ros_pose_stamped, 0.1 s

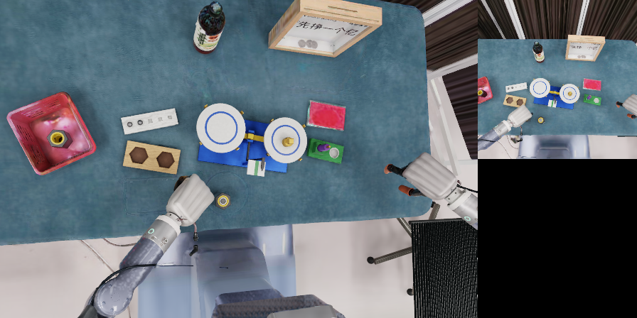R 324 -376 150, -18 18 -97, 72 70 0, 51, tips -15 89 130, -26 137 140, -29 76 89, -43 78 74, -58 79 61. L 292 163 59, -10 -8 -99, 60 -80 0, 23, tips 5 96 119, 26 116 142, 23 80 76, 40 82 68, 57 81 60. Camera 350 246 894, 5 -25 -97, -3 -97 25
right_pose: {position: {x: 0.3241, y: -0.3756, z: 0.1502}, orientation: {x: -0.385, y: -0.914, z: -0.050, w: 0.120}}
right_gripper: {position: 0.0505}
right_thumb: {thumb_x: -0.0153, thumb_y: 0.0892, thumb_z: 0.1300}
right_index: {index_x: -0.0263, index_y: 0.1371, index_z: 0.1399}
right_middle: {middle_x: -0.0293, middle_y: 0.0758, middle_z: 0.0895}
right_ring: {ring_x: -0.0428, ring_y: 0.0775, ring_z: 0.0735}
right_little: {little_x: -0.0578, little_y: 0.0787, little_z: 0.0612}
left_pose: {position: {x: 0.2920, y: 0.1626, z: 0.0585}, orientation: {x: 0.947, y: 0.314, z: -0.061, w: 0.019}}
left_gripper: {position: 0.0233}
left_thumb: {thumb_x: 0.0052, thumb_y: 0.0957, thumb_z: 0.1185}
left_index: {index_x: 0.0256, index_y: 0.1165, index_z: 0.1418}
left_middle: {middle_x: 0.0234, middle_y: 0.0804, middle_z: 0.0764}
left_ring: {ring_x: 0.0399, ring_y: 0.0816, ring_z: 0.0683}
left_little: {little_x: 0.0567, little_y: 0.0807, little_z: 0.0601}

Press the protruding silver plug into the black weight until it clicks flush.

right_pose: {position: {x: 0.3241, y: -0.3756, z: 0.1502}, orientation: {x: -0.384, y: -0.914, z: -0.050, w: 0.120}}
right_gripper: {position: 0.0530}
right_thumb: {thumb_x: -0.0151, thumb_y: 0.0901, thumb_z: 0.1292}
right_index: {index_x: -0.0263, index_y: 0.1366, index_z: 0.1398}
left_pose: {position: {x: 0.2919, y: 0.1628, z: 0.0618}, orientation: {x: 0.947, y: 0.314, z: -0.061, w: 0.020}}
left_gripper: {position: 0.0300}
left_thumb: {thumb_x: 0.0051, thumb_y: 0.0958, thumb_z: 0.1185}
left_index: {index_x: 0.0256, index_y: 0.1164, index_z: 0.1417}
